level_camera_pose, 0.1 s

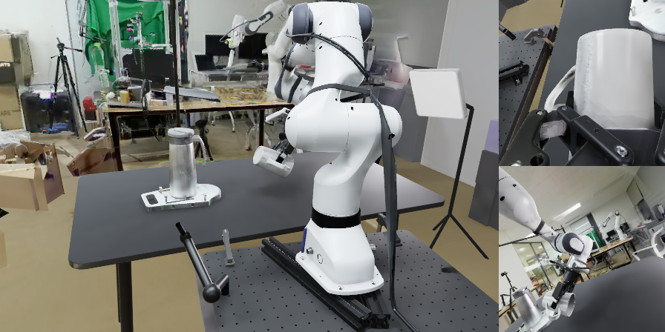R 88 457 1296, -49 62 -61, -42 45 79, 79. Camera 587, 1 34 94, 100 -2 0
R522614574451562439458545579079

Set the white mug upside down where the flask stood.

R508616576434539436440524577039
